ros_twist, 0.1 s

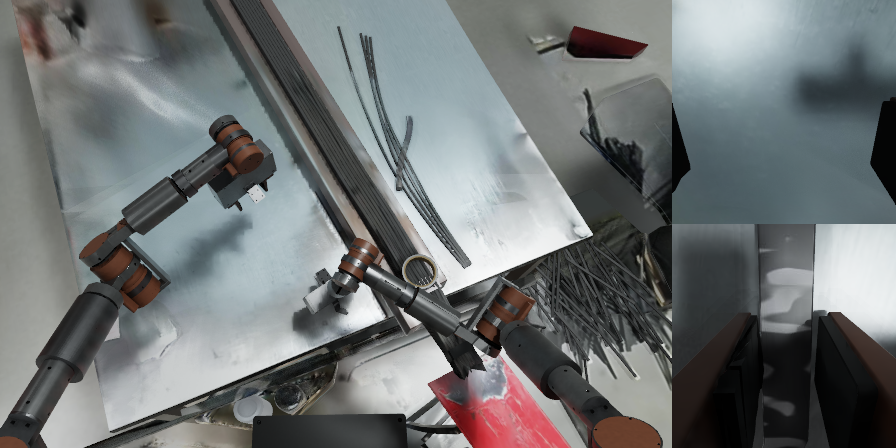R 411 -10 19, 19 13 -97, 55 -84 0, 18. L 597 168 198, 0 -1 -100, -64 77 -1, 66. Camera 72 -30 1315, 37 0 -93, -2 -100 -1

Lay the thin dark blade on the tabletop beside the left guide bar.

right_twist: {linear: {x: 0.003, y: 0.004, z: 0.000}, angular: {x: 0.00, y: 0.00, z: 0.00}}
right_gripper: {position: 0.014}
left_twist: {linear: {x: 0.000, y: 0.000, z: 0.000}, angular: {x: 0.00, y: 0.00, z: 0.00}}
left_gripper: {position: 0.065}
